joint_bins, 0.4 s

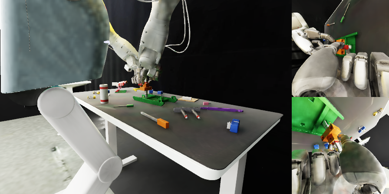R joints 107 -18 -50 94 -49 -29 -16, 464 29 108, -2 49 -87, -100 -5 -1, 36, tips -39 -73 203, -34 -114 202, -18 -75 101, 2 -78 93, 20 -85 82. L joints 99 -14 -63 50 -7 44 5, 462 90 92, -70 -56 -45, 50 7 -86, 11, tips -41 91 191, -42 110 193, -21 77 100, 0 79 94, 18 86 83. Camera -139 -683 200, 63 75 -19, 77 -64 0

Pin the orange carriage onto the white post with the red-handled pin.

131 125 128 131 128 130 128 103 128 128 128 128 128 128 128 128 128 128 128 128 128 128 128 128 128 128 128 128 128 128 0 128 128 128 128 128 128 128 128 128 128 128 128 128 128 128
